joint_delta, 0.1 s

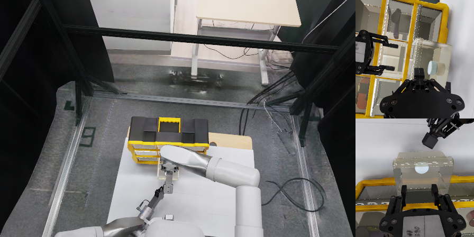R joints 92 0 -110 -74 -3 -21 67, 406 65 159, 6 1 -100, -8 100 1, 42. L joints -9 45 82 -95 33 24 51, 338 81 98, 89 -46 1, -8 -18 -98, 0. Camera 56 15 1346, 48 3 -87, 10 -99 2

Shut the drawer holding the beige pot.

R522526502462510509504501 L486481514501546587466501
